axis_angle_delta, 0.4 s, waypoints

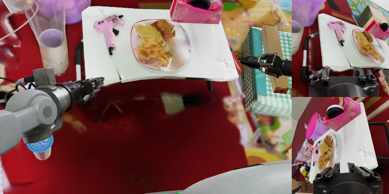R 564 -259 313, 54 66 -53, 2 -64 -77, 19. L 515 192 274, 66 -43 -62, -13 -87 47, 58. Camera 3 205 1080, 49 -17 -86, -9 -99 15

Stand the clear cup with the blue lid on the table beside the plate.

right position: -2.5 -2.8 1.3; rotation: -0.75 -0.05 -0.66 0.2; gripper: 1.8
left position: -4.2 2.9 -1.3; rotation: 0.74 -0.64 0.20 6.0; gripper: 9.7
